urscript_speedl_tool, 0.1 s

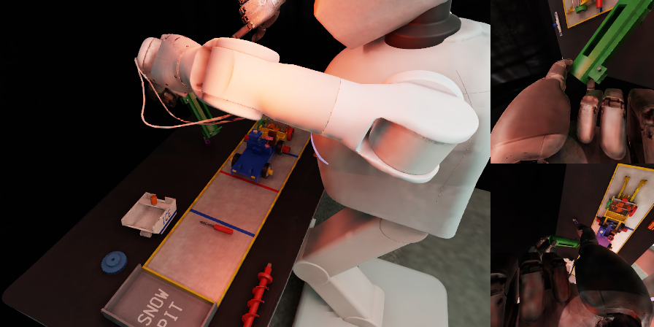R -8 372 929, -45 75 49, 84 16 52, 63, tips -62 -56 200, -60 -132 201, -28 -77 96, -8 -81 90, 9 -89 81. L -168 520 870, 58 72 40, -81 57 15, 42, tips -56 68 197, -55 121 198, -29 79 95, -10 81 92, 9 87 82. Camera 765, 0 68 73, 100 0 0

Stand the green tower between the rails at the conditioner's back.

speedl(in_tool([0.000, 0.000, 0.000, 0.00, 0.00, 0.00]), a=5) # right
rq_move(79) # right
set_thumb([0.000, 0.000, 0.000]) # right
set_index([0.000, 0.000, 0.000]) # right
set_middle([0.000, 0.000, 0.000]) # right
set_ring([0.000, 0.000, 0.000]) # right
set_little([0.000, 0.000, 0.000]) # right
speedl(in_tool([-0.116, -0.113, 0.094, 0.14, -0.57, 0.13]), a=5) # left
rq_move(255) # left
set_thumb([0.000, 0.000, 0.000]) # left
set_index([0.000, 0.000, 0.000]) # left
set_middle([0.000, 0.000, 0.000]) # left
set_ring([0.000, 0.000, 0.000]) # left
set_little([0.000, 0.000, 0.000]) # left
